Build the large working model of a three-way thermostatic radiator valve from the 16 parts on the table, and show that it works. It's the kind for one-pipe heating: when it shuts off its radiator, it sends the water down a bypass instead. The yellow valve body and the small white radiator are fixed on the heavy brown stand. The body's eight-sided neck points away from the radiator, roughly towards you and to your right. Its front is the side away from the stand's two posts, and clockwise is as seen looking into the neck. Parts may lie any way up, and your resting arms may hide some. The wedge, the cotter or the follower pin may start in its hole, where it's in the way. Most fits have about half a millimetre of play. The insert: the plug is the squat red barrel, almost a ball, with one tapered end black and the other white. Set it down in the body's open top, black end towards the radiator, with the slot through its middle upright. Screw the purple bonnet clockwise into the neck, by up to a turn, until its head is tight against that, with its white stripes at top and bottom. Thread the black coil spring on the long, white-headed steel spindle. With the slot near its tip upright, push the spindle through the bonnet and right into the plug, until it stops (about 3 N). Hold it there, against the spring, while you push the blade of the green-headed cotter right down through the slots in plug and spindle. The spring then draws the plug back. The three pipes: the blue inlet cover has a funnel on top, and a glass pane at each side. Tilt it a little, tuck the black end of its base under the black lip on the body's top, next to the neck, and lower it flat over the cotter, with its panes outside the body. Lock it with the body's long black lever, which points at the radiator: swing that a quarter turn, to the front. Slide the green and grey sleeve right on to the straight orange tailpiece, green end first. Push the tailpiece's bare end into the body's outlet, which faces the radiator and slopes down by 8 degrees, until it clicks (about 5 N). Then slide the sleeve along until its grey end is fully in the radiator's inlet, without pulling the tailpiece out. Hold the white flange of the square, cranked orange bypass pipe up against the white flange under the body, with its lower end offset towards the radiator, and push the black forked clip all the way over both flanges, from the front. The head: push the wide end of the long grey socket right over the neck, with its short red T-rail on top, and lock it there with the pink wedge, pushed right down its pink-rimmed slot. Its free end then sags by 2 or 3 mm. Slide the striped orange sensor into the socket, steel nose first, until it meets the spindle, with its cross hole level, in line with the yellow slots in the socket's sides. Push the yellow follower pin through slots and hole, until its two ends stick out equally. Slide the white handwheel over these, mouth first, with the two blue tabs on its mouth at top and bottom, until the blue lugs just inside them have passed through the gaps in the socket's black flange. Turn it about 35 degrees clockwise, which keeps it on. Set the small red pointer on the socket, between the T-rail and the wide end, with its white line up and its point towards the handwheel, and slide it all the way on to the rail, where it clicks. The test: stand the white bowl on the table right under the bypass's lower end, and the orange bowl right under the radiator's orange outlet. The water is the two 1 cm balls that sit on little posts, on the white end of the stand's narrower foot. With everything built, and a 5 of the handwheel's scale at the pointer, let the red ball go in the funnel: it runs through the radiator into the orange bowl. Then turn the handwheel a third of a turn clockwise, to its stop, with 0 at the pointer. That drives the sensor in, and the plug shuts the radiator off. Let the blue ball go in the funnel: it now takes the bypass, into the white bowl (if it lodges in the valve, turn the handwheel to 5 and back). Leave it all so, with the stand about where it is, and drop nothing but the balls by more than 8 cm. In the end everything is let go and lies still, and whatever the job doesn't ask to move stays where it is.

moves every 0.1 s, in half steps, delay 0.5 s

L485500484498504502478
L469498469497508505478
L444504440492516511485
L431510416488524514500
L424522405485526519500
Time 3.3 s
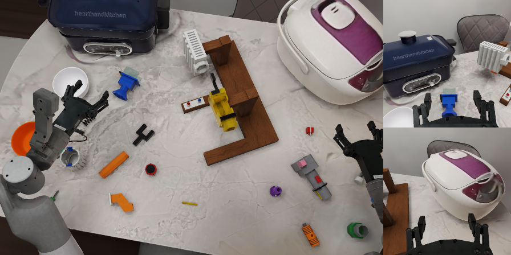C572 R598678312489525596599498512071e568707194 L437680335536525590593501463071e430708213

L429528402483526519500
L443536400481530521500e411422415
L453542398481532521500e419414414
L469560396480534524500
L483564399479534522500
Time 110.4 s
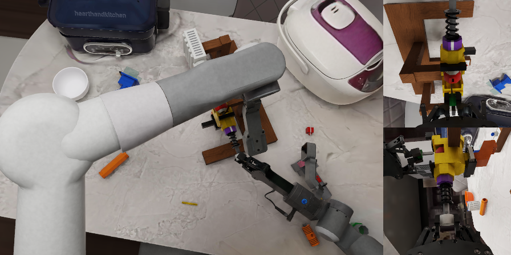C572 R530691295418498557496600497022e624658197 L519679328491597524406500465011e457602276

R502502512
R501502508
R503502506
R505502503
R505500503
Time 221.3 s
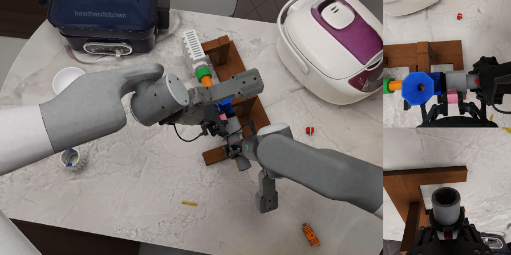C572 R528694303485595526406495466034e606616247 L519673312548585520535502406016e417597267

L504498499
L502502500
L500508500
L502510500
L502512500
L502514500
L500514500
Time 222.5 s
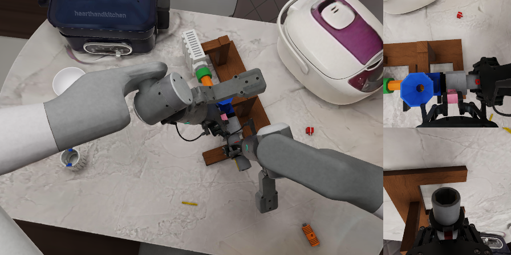C572 R528694303485595526406495466034e606616247 L519673312547586520535502406016e419597267

L500514498
L500514498
L500514500
L500514500
L500514498
L500514498
L500514498
L500504498
L500496498
L502494498
L502490498
L502492498
L500496500
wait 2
L500502500
L500506500
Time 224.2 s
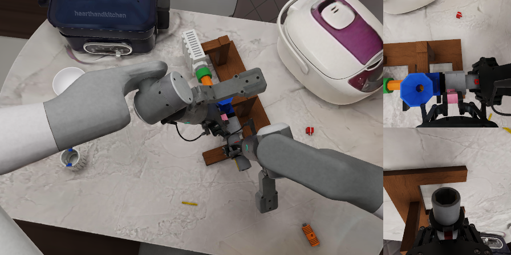C572 R528694303485595526406495466034e606616247 L519673312547586519535502406016e419597267

L500508500
L500512500
L500512500
L500514500
L500514498
L500512498
L500512498
L500512498
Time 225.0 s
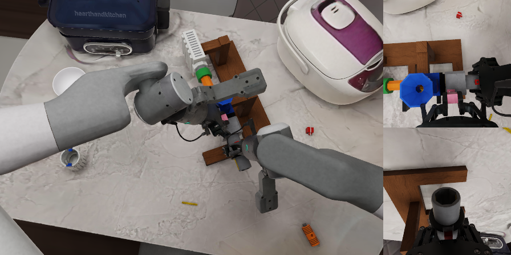C572 R528694303485595526406495466034e606616247 L519673312547586519535502406016e419597267

L500512498
L500512498
L500512498
L500512498
L500512498
L500512498
L500512498
L500512498
L500512498
L500504500
L500494500
L502496500504500485490
L502498502511500470490
L502498500512500462490
L502500500512500464490
L502500500512500464490
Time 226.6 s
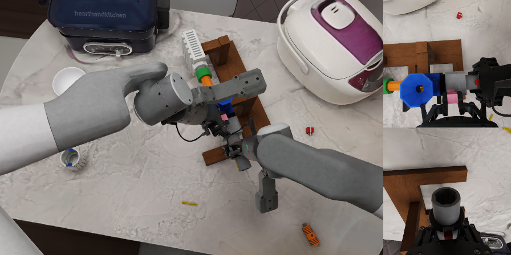C572 R528694303485595526406495466034e606616247 L519673312547586519535502406016e416599267

L500500498510500464490e443568487
L498502498503498481490e469542495
L500504498498498498490
hold
hold
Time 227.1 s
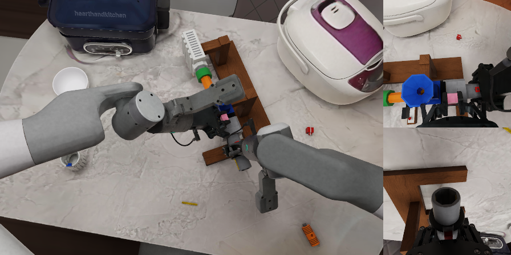C572 R528694303485595526406495466034e606616247 L520673313568568527535502406016e406606265

hold
hold
L500504500
L500508500
L500512500
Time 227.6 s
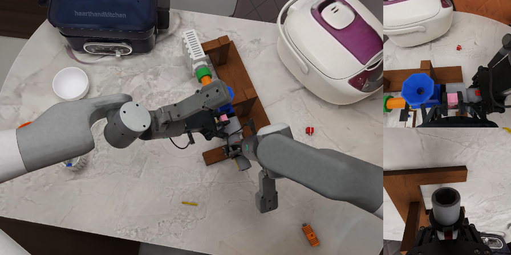C572 R528694303485595526406495466034e606616247 L520673312574560529535501406016e400613263

L500514500
L502514500
L502514500
L500510500
L500506498
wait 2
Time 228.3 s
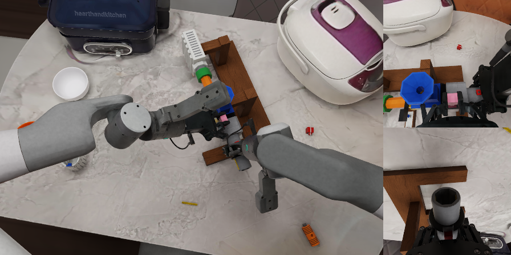C572 R528694303485595526406495466034e606616247 L520675313574560529535501406016e401613264

L500508500
L502514500
L502516500
L502516500
L502516500
L502514500
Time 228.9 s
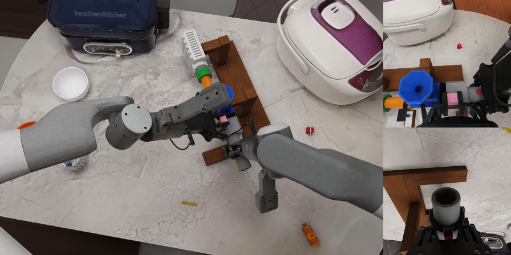C572 R528694303485595526406495466034e606616247 L520676313574561529535501406016e401614264

L502508500
L502510500
L502512500
L502514500
L502514500
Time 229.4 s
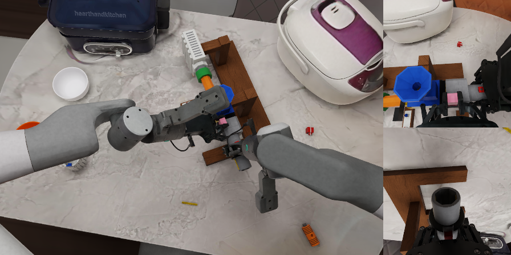C572 R528694303485595526406495466034e606616247 L520680313574561529535501407016e401615265

L502512500
L502510500
L502510500
L502510500
L502510500
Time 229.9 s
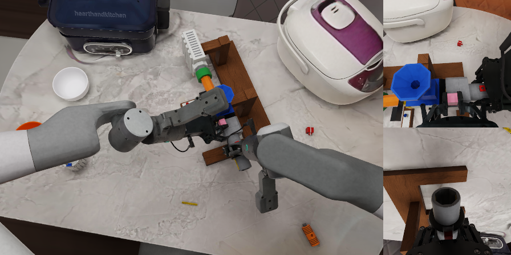C572 R528694303485595526406495466034e606616247 L520681313574560529535502406016e401616266

L502510500
L502510500
L502510500
L502510500
L502510500
L502510500
L502510500
L502510500
L502504500500500500514
L500498502502500500509
L500498500502500500507
L500498500
L493500497498500500500
L487500494496500503500
L472486490
L464472488
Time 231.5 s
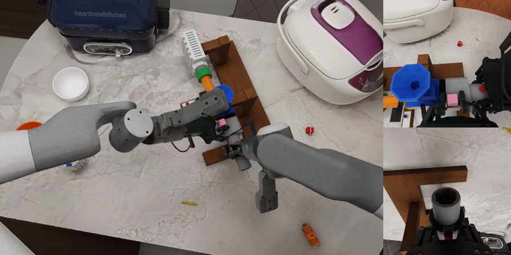C572 R528694303485595526406495466034e606616247 L520681313574560529535502406024e401616266

L468472491
L479480493
L489490496
L496496501
hold
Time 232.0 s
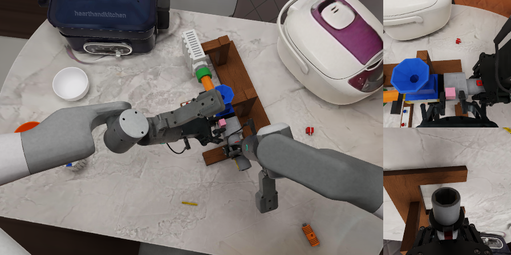C572 R528694303485595526406495466034e606616247 L517680311574561528535501406024e399615263

hold
R498498502502500502514
R498498502502500502513
R498500500500500502511
R499504494
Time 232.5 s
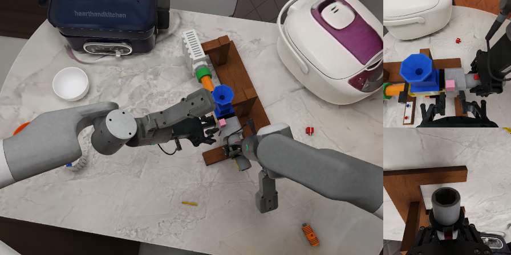C572 R528694303485595526406495466034e606616247 L513677310574561528535501406024e395615259

R499502496
R499502496
hold
hold
hold
hold
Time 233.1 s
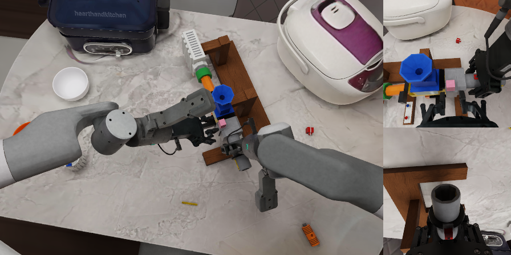C572 R528693304485595528406495466045e606616247 L513677310574561528535501406024e395615259

hold
R503478493 L492514487500504502500
R508454487 L486528476499508506500
R536430486503498508500 L478554453496516513500
R562422484503496518500 L472572438497520517500
R585458488503498532500 L466580431495522517500
R594496493505500540500 L468580428495522517500e485532496
R588542480507514541493 L468580430495520519500e488536498
R572560470513528542493 L470578428495522517500
R563580449517534540495 L470578428495522517500
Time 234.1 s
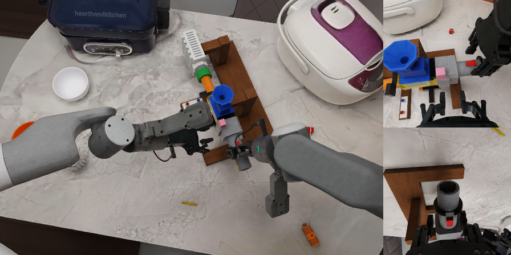C572 R532684300480595526407490464045e611616239 L509684304572566522527503404024e393616258

R561588437520538537500 L468580428495522517500
R559592417521534529500 L468580426495522519500e497536507
R560588407521528519500 L468580426495522519500e497544509
R560572397521516505500e447452373 L478560441494516511500
R561560391521504492500e446432404 L484544454495512509500
